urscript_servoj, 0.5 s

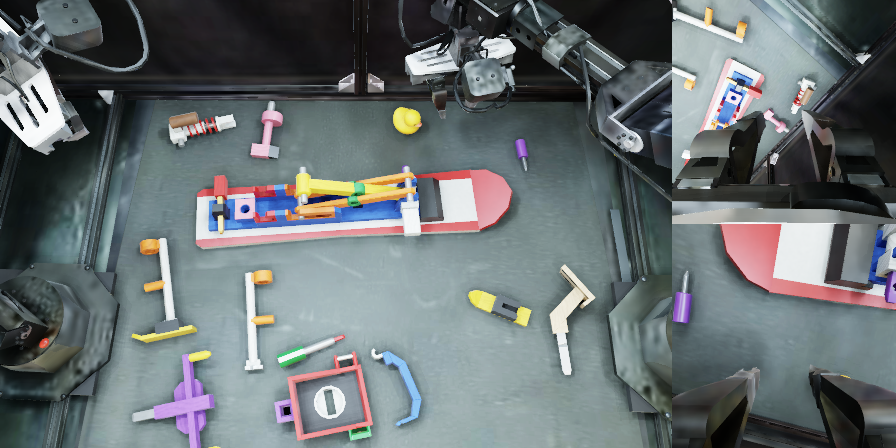R joints -52 40 -32 10 100 -156, 349 -148 86, -33 -9 -94, -26 97 0, 34. L joints 57 -29 17 1 88 21, 208 343 286, 21 -12 -97, 80 59 10, 35. Camera -127 -7 849, 35 5 -94, 3 -100 -4
servoj([-0.9109, 0.7038, -0.5595, 0.1676, 1.7390, -2.7242]) # right
rq_move(114) # right
servoj([0.9896, -0.5089, 0.3005, 0.0208, 1.5335, 0.3586]) # left
rq_move(110) # left

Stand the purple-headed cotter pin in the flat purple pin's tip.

servoj([-1.0781, 0.8486, -0.6828, 0.2286, 1.9953, -2.7648]) # right
rq_move(117) # right
rq_move(106) # left
